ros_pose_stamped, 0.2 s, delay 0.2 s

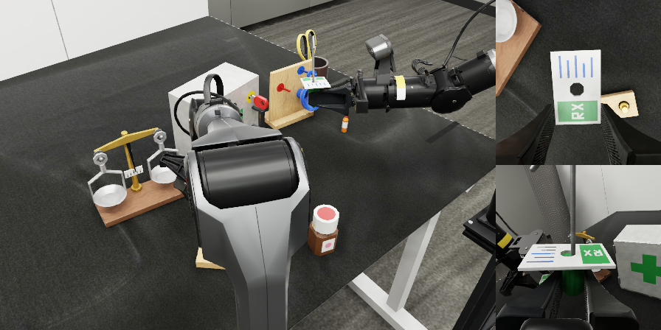R 310 -77 269, 70 71 -8, 68 -69 -26, 20. L 347 156 131, 31 -8 -95, -84 -49 -23, 43. Camera -143 470 685, 59 -50 -64, -65 -76 -1
right_pose: {position: {x: 0.3104, y: -0.0769, z: 0.2690}, orientation: {x: -0.708, y: -0.192, z: -0.585, w: 0.345}}
right_gripper: {position: 0.0196}
left_pose: {position: {x: 0.3472, y: 0.1565, z: 0.1314}, orientation: {x: -0.849, y: 0.503, z: -0.156, w: 0.045}}
left_gripper: {position: 0.0433}

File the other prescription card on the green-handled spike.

right_pose: {position: {x: 0.3107, y: -0.0771, z: 0.2687}, orientation: {x: -0.708, y: -0.191, z: -0.585, w: 0.345}}
right_gripper: {position: 0.0066}
left_pose: {position: {x: 0.3253, y: 0.1733, z: 0.1922}, orientation: {x: -0.774, y: 0.589, z: -0.214, w: 0.095}}
left_gripper: {position: 0.0387}
